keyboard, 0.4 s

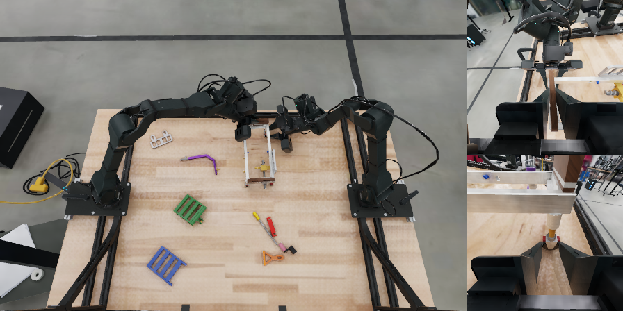R 134 995 595, -86 50 3, -6 -15 99, 25. L 79 888 586, 75 65 11, 4 12 -99, 8. Camera 1017, 0 90 44, 100 0 0

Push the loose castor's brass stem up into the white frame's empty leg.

R> r7 s1 x25 L> x8
